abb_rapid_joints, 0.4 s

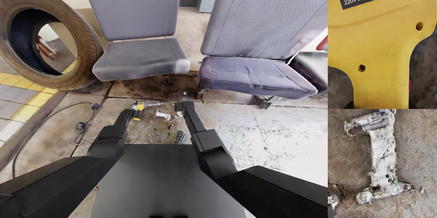R joints -16 -3 13 -66 -3 -15 56, 591 -125 144, 43 -1 -90, -3 -100 0, 86. L joints 23 -6 3 35 -4 -16 -29, 596 248 40, 46 -9 -88, -18 -98 0, 43. Torso joints 327. Base. Camera 217 23 766, 51 -1 -86, 0 -100 1
T_ROB_R: MoveAbsJ [-15.7,-3.2,12.8,-66.2,-2.6,-14.7,56.2], vmax, fine, tool0;
T_ROB_R: g_MoveTo 85.9;
T_ROB_L: MoveAbsJ [22.7,-6.4,2.8,35.5,-4.3,-15.8,-29.5], vmax, fine, tool0;
T_ROB_L: g_MoveTo 42.7;
Set_torso [326.8];
Set_base [0.0,0.0,0.0];

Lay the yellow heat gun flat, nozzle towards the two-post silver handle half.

T_ROB_L: MoveAbsJ [24.6,-6.4,2.6,30.0,-5.0,-15.3,-25.6], vmax, fine, tool0;
T_ROB_L: g_MoveTo 19.9;
